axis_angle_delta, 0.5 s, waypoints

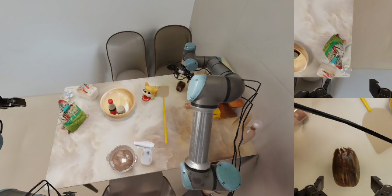R 746 -454 94, 0 0 -100, 68 74 0, 88. L 378 477 452, 52 -1 -85, 0 100 -1, 73. Camera -121 -24 1020, 62 -10 -78, -16 -99 0

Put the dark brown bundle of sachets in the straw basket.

right position: -0.1 -0.2 -4.7; rotation: 0.04 0.16 -0.99 0.3
left position: 0.0 0.0 0.0; rotation: 0.03 0.17 -0.98 0.1; gripper: 7.3
